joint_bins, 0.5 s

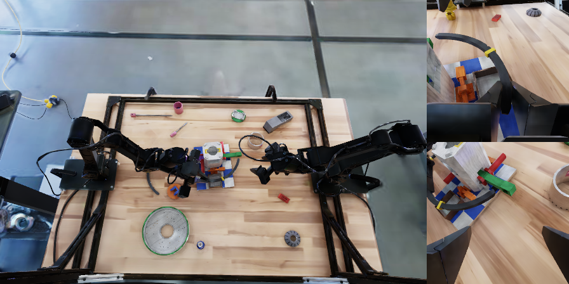R joints 6 64 22 -6 20 46, 31 -175 83, 28 64 -71, 71 -64 -30, 78. L joints 2 105 33 42 11 7, -27 33 58, -18 -85 -50, -98 21 -1, 10. Camera -314 6 1024, 42 0 -91, 1 -100 1

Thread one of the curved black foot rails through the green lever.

125 137 130 133 128 129 255 123 136 128 137 117 123 0
